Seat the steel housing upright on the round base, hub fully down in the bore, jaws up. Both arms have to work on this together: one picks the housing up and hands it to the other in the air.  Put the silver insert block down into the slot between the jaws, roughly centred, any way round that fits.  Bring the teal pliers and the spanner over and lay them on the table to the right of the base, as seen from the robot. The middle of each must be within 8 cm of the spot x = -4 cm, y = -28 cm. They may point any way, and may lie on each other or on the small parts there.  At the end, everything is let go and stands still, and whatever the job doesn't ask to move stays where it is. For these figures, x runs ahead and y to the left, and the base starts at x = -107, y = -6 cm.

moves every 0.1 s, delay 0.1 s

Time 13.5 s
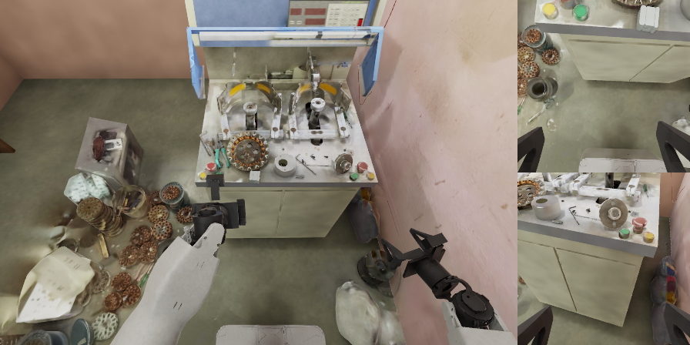C558 R595672308472538588595500530089e590630156 L473666325500584555600496506089e430644199 E500558

B520503500
B520503500
B520503500
B520504501
B520504501
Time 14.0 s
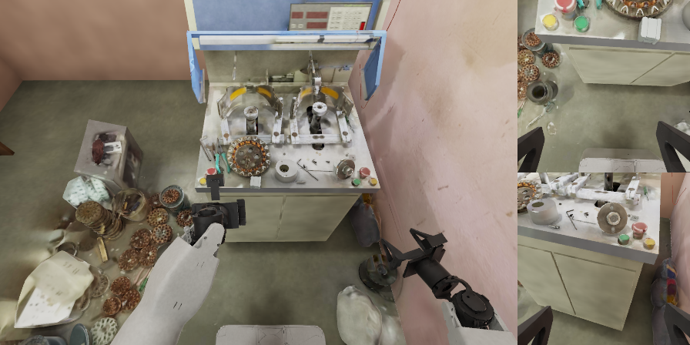C559 R596675307472538588595500530089e592633154 L474670324500584555600496506089e431647197 E500558

B520504500
B520504500
B519504501
B519504500
B520503500
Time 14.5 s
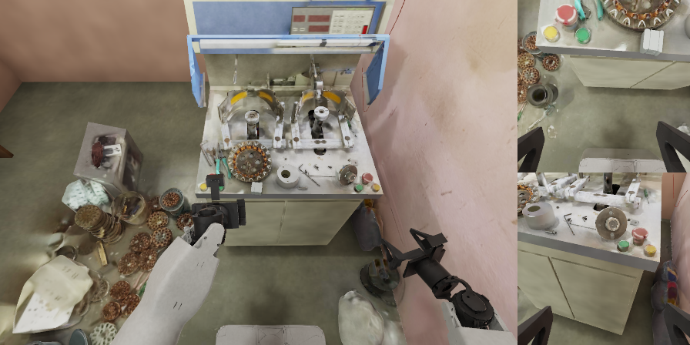C558 R596675305472538588595500531089e592633152 L473670321500584555600496506089e431647194 E500558

B520503501
B520503501
B520504500
B520504500
B520504500
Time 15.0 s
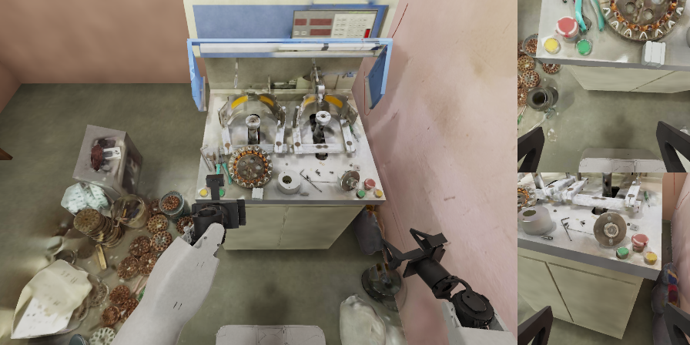C558 R598676309472538588595500531089e595634157 L476670326500584555600496507089e434648199 E500558

B520504500
B520503500
B520503501
B520503501
B520504500
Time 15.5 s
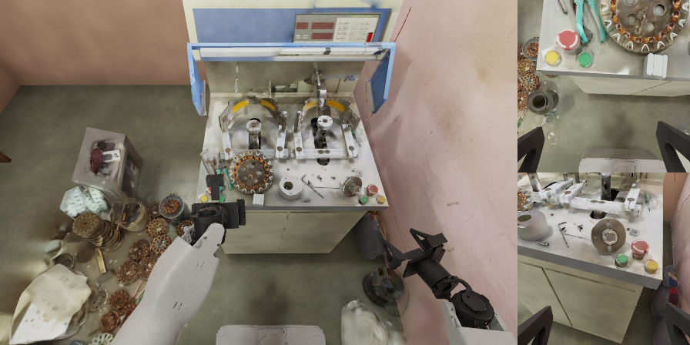C558 R597678307472538588595500530089e592636154 L475672324500584555600496506089e432649198 E500558

B520504500
B520504501
B520504500
B520504500
B520504501
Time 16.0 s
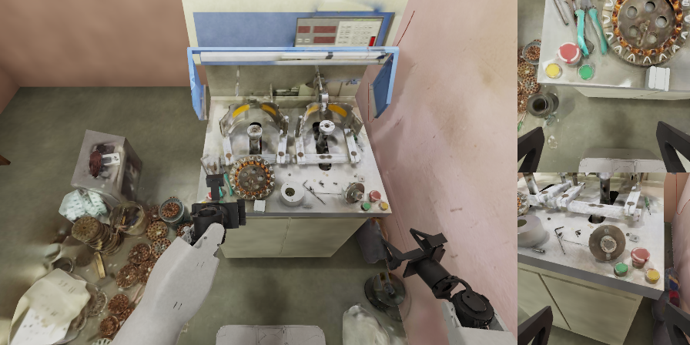C560 R599674307472538588595500530089e595632154 L477669323500584555600496506089e434646197 E500558

B520504500
B520503500
B520503501
B520503501
B520504500
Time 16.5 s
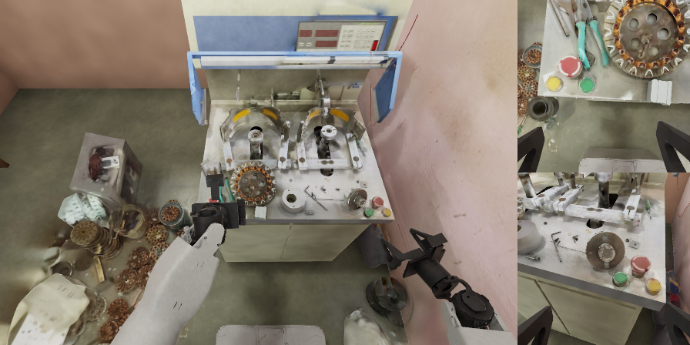C557 R595673312470538588595500532089e593631159 L473668326499584555600496508089e432645199 E500558

B520504500
B520504500
B520504500
B520503500
B520503500
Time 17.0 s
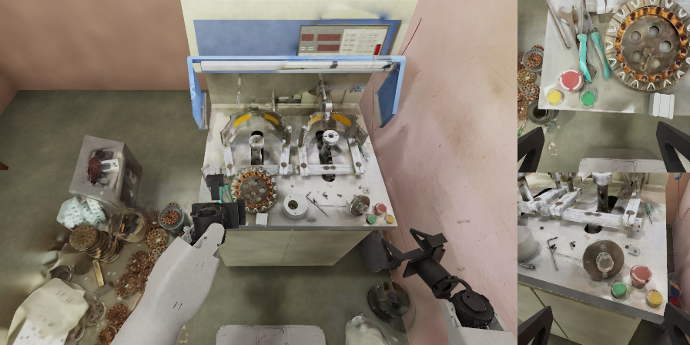C558 R594673306472538588595500530089e589631153 L472667323500584555600496506089e429645197 E500558

B520503501
B520504501
B520504500
B520504500
B520504501
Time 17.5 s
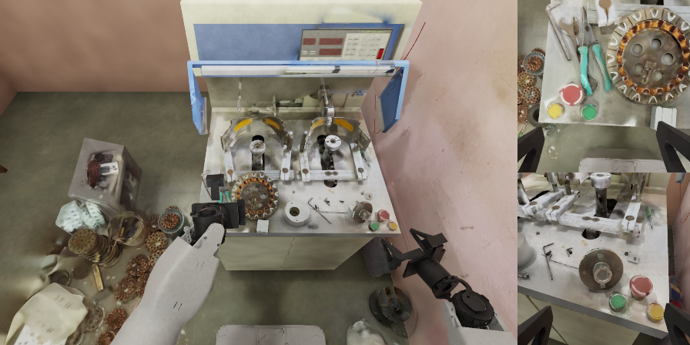C558 R596675308472538588595500530089e592632155 L474669324500584555600496506089e432646198 E500558

B520504500
B520504500
B520503500
B520503500
B520503501
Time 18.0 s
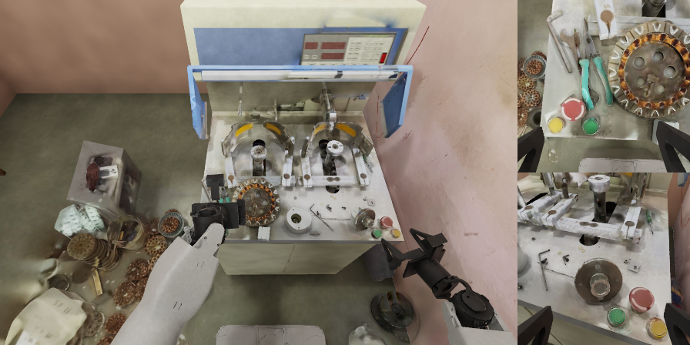C559 R597676304473538589596500529089e592634151 L475671322500584555600496505089e431648195 E500558

B515503501
B510503500
B505502500
hold
hold
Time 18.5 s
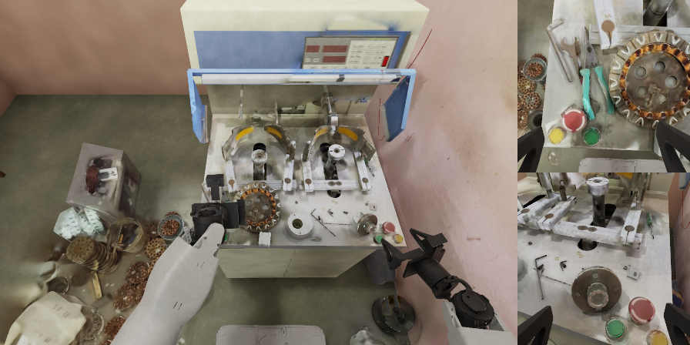C558 R594677305473538589596500529089e589635153 L472671323501584555600496505089e428649197 E500558

hold
R499500501496500499500
R498501502492499497500
R496502503487497495500
R496498506485496493500
R498498508484496492500
R498498508485496493500
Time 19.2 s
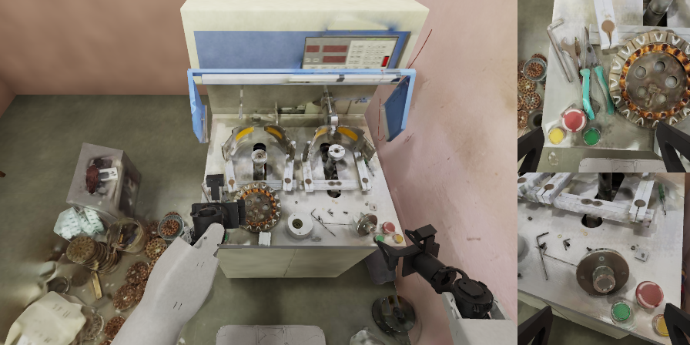C558 R592681305473560576594500533089e596635157 L472671323501584555600496505089e428649197 E500558

R497499508485496493500
R497499507484496492500
R496498507484496493500
R498497509485496493500
R500497508488497493500
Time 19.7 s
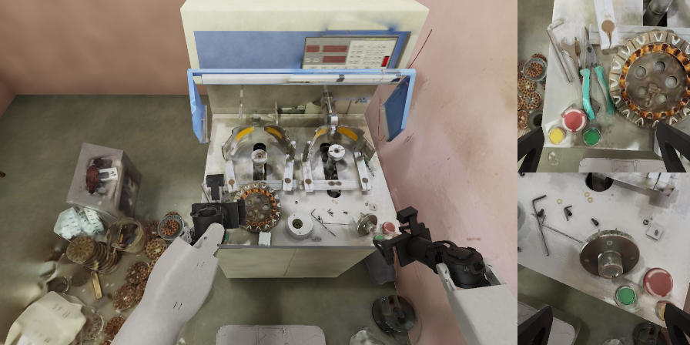C558 R590683307477582553592501538089e610635169 L472671323501584555600496505089e428649197 E500558

R500496507490497495500
R504497504494499496500e583454535
R507500499494499496500e566460527
R507501498495499497500e548469521
R507499499497500497500e531479514
